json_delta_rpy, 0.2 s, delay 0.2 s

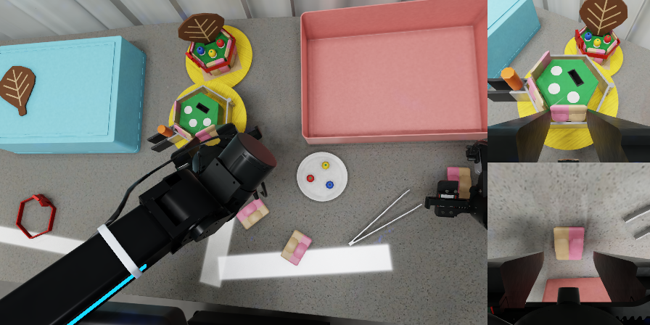R 363 -467 40, 34 -1 -94, 4 100 0, 59. L 444 -23 162, 62 32 -71, 46 -89 0, 38. Camera 322 -210 726, 13 21 -97, 3 -98 -21

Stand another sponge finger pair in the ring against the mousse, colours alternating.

{"right": {"position": {"x": 0.1, "y": 0.1, "z": -3.9}}, "left": {"position": {"x": 0.3, "y": 0.0, "z": 0.4}, "rotation": {"roll": -0.3, "pitch": 0.3, "yaw": 0.0}, "grip": 0.61}}
